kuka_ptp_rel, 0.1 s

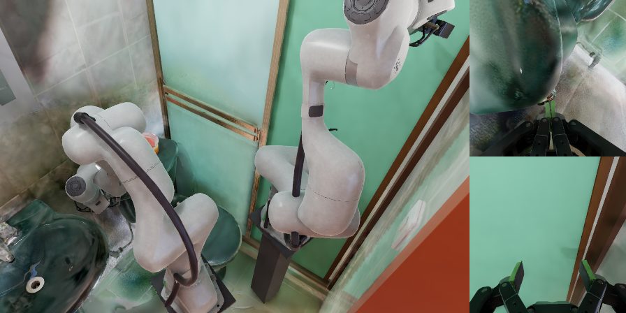R joints -40 -81 -3 -104 -42 88 15, -143 -377 832, 7 -94 -34, -100 -7 0, 87. L joints 10 41 -1 -119 -105 165 -125, 565 309 -67, 42 -22 -88, -72 51 -47, 0. Camera -431 428 1137, 51 -46 -73, -63 -78 5

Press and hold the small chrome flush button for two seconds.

R: GRIP(87.6)
L: PTP_REL {A1 0.19, A2 -2.57, A3 0.05, A4 -2.02, A5 1.90, A6 0.11, A7 -1.83}
L: GRIP(0.0)
